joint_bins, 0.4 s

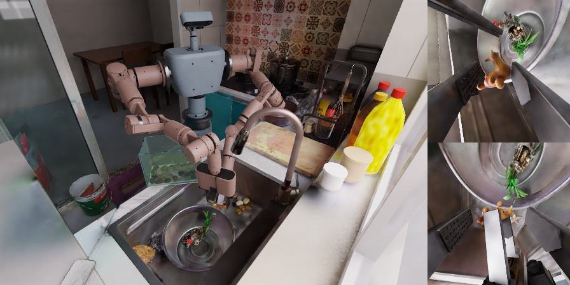R joints -21 95 72 -29 22 98 67, 570 -165 -3, -5 11 -99, -80 -60 -2, 80. L joints 6 107 42 -64 -25 30 -27, 559 -152 -26, 60 -52 -61, -61 20 -77, 45. Camera 1101 -463 706, -73 38 -56, 46 89 0

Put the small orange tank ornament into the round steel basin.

128 129 129 135 126 122 126 253 128 128 128 128 128 128 128 122
